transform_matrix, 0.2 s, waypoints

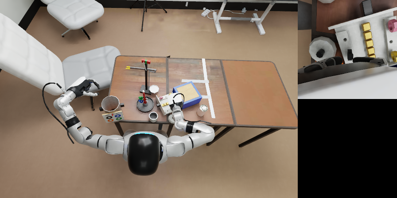R 329 -169 66, 5 1 -100, 99 15 5, 19, tips -19 119 167, -20 149 172, -20 111 95, -39 113 88, -57 125 83. L 319 288 264, 4 -77 -64, 100 2 4, 26, tips 5 116 170, 5 154 172, 13 112 98, 34 115 95, 53 125 92. Camera -173 -20 1067, 49 1 -87, 4 -100 0
right matrix: -0.151 0.987 0.049 0.329 0.988 0.151 0.012 -0.169 0.004 0.050 -0.999 0.066; gripper: 0.019; thumb: -0.019 0.119 0.167; index: -0.020 0.149 0.172; middle: -0.020 0.111 0.095; ring: -0.039 0.113 0.088; little: -0.057 0.125 0.083
left matrix: 0.019 0.999 0.044 0.319 0.637 0.022 -0.771 0.288 -0.771 0.042 -0.636 0.264; gripper: 0.026; thumb: 0.005 0.116 0.170; index: 0.005 0.154 0.172; middle: 0.013 0.112 0.098; ring: 0.034 0.115 0.095; little: 0.053 0.125 0.092

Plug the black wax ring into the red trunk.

right matrix: -0.161 0.984 0.076 0.334 0.987 0.160 0.019 -0.166 0.007 0.078 -0.997 0.066; gripper: 0.027; index: -0.020 0.149 0.171
left matrix: 0.019 0.999 0.044 0.319 0.637 0.022 -0.770 0.288 -0.771 0.043 -0.636 0.264; gripper: 0.030; thumb: 0.005 0.116 0.169
